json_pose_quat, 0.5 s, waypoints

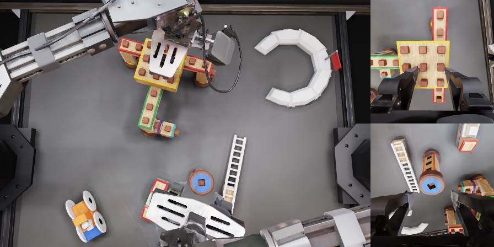R -52 -28 181, 23 -9 -97, 36 93 0, 55. L 235 42 148, 3 12 -99, 96 -27 -1, 45. Camera 3 0 712, 14 0 -99, 0 -100 0
{"right": {"position": [-0.052, -0.028, 0.181], "rotation": [0.124, 0.179, 0.976, -0.023], "gripper": 0.055}, "left": {"position": [0.235, 0.042, 0.148], "rotation": [0.041, -0.796, -0.602, -0.048], "gripper": 0.045}}

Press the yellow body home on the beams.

{"right": {"rotation": [0.124, 0.179, 0.976, -0.024], "gripper": 0.056}, "left": {"position": [0.235, 0.042, 0.149], "gripper": 0.056}}
